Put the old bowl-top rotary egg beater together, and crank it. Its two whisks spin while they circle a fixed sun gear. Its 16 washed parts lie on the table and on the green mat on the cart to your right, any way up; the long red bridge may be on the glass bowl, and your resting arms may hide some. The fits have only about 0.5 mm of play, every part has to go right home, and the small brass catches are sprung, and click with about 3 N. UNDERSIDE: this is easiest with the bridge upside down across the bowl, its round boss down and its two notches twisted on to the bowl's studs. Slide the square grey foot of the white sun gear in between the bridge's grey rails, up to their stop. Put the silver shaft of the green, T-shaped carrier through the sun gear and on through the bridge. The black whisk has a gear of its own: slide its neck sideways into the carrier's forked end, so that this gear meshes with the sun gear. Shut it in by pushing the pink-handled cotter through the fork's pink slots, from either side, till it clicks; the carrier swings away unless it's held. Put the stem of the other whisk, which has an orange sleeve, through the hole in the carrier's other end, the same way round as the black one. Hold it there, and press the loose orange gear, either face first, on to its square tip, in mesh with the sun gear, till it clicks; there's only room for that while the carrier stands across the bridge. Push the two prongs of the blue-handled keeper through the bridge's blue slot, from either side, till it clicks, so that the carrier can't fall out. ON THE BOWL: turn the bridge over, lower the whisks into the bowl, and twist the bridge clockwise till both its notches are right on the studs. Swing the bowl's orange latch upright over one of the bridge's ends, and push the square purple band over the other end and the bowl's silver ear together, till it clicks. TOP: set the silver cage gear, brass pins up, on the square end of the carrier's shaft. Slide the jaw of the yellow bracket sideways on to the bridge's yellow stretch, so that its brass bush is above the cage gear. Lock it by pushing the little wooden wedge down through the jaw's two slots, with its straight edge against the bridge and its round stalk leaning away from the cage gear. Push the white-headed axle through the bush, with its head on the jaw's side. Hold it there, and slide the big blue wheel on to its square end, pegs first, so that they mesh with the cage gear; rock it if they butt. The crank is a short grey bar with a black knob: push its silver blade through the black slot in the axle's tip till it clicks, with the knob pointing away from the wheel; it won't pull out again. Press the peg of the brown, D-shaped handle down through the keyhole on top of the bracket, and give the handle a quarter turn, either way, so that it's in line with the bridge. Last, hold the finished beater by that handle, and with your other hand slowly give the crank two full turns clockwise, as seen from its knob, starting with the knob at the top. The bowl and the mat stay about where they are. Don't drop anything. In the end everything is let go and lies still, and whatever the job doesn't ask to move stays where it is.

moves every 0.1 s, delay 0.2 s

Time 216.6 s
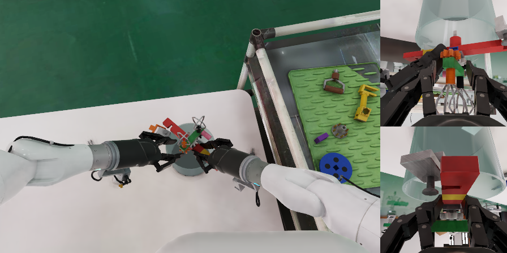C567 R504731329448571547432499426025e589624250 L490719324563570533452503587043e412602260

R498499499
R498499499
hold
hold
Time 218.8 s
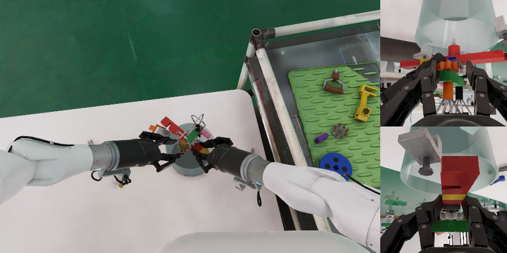C567 R503726328447571546433498426025e592620250 L490719324563570533452503587043e412602260

R501498502
hold
hold
hold
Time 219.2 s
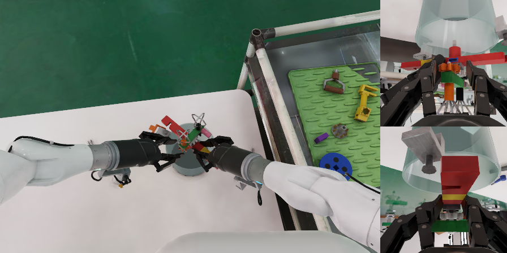C567 R504725328447571547433498426025e592620250 L490719324563570533452503587043e412601260

hold
L490491496499497501500
L481483492499495501500
L471486495498489501489
L464495497496484502489
L477498498496489501492
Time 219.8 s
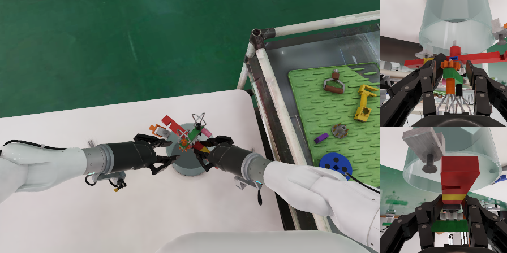C567 R504725328447571547433498426025e592620250 L485716322561572535447504585042e407597258

L477502500497492500500
L471508499497492499500
L463513497496490499500
L477510496496493500500
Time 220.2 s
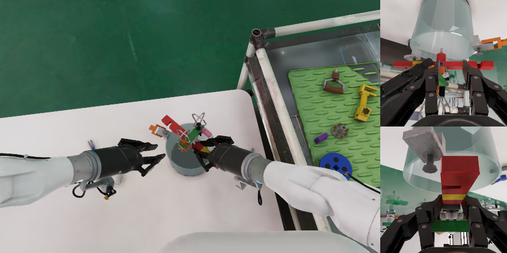C567 R504725328447571547433498426025e592620250 L474716321554574540435507576033e400593254

L479510497497494500500
L474512498499492499500
L466517498499490499500e479517482
L477513496498493499500
